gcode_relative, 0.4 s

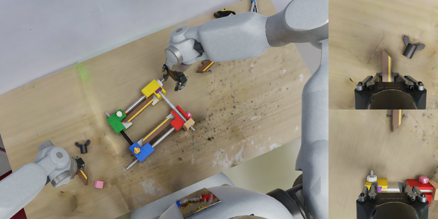R 452 -126 88, -5 14 -99, -95 -31 0, 49. L 316 302 20, 0 0 -100, 23 -97 0, 24. Camera 145 41 1239, 20 -9 -98, -42 -91 0

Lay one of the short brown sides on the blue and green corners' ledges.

T1 G91 G1 X9.0 Y-45.2 Z-2.7 A-1.8 B-0.7 C-0.1 S50.2
T2 G91 G1 X0.1 Y0.0 Z0.1 A0.0 B0.0 C0.0 S0.0
